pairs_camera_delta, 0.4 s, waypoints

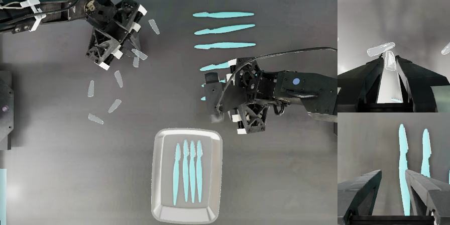R 134 -30 814, -32 5 94, -13 -99 1, 22. L -80 -144 843, 34 24 91, 56 -83 1, 13. Camera 870, -2 -1 -100

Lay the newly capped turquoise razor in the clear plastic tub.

R: position x=+1 y=-6 z=+7 rotation rx=-0.6 ry=-0.2 rz=-1.1 grip=+1 | L: position x=+9 y=+14 z=-8 rotation rx=+0.1 ry=+0.6 rz=-3.2 grip=-13
